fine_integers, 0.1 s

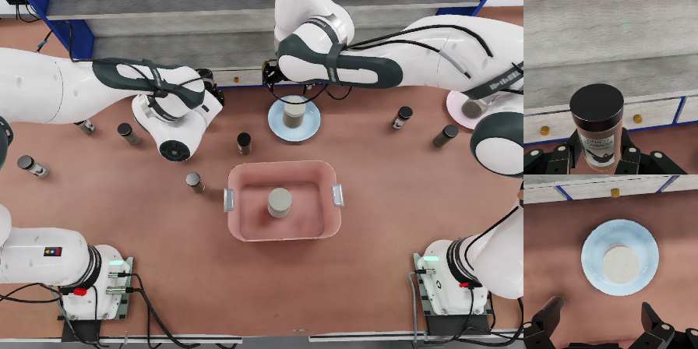R 482 -53 217, -2 0 -100, -7 -100 1, 89. L 526 192 180, 86 -10 -50, -13 -99 -3, 43. Camera -88 27 1045, 35 0 -94, -1 -100 -1
48184,-5326,21746,31340,-1115,-308,8865,52627,19207,18016,26765,-1956,15468,4309

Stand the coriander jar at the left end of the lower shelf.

49076,-6214,19627,31336,926,-32,8900,53232,23975,18528,26832,-1355,15397,277
